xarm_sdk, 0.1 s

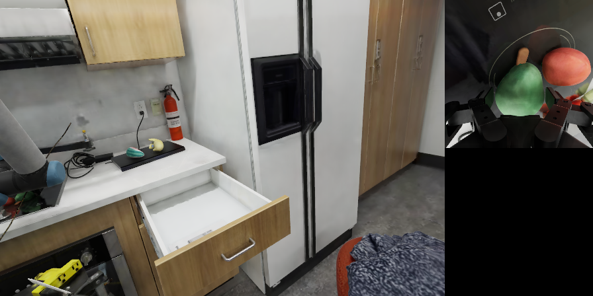R 123 689 38, 8 67 -74, -76 52 39, 70. Camera 190 -455 378, 63 71 -32, 71 -69 -13
arm.set_servo_cartesian([122.7, 689.5, 37.9, 152.4, 33.4, -140.2])
arm.set_gripper_position(698)

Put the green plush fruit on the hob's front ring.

arm.set_servo_cartesian([122.8, 679.8, 45.2, 152.4, 33.4, -140.2])
arm.set_gripper_position(807)
